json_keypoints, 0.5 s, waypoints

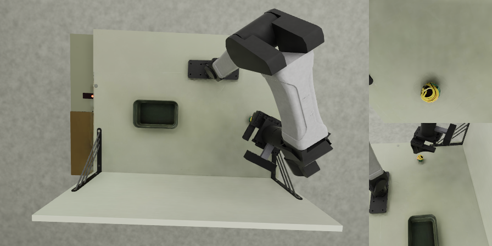R 181 174 100, -3 -1 -100, -42 -91 2, 74. Camera 154 -112 717, 8 1 -100, -4 100 1
{"arm": {"points": [184.0, 175.2, 219.6, 200.0, 216.3, 98.5, 161.0, 131.0, 100.7]}}

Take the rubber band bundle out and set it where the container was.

{"arm": {"points": [184.9, 176.0, 222.5, 203.3, 217.3, 101.8, 163.3, 132.2, 103.2]}}
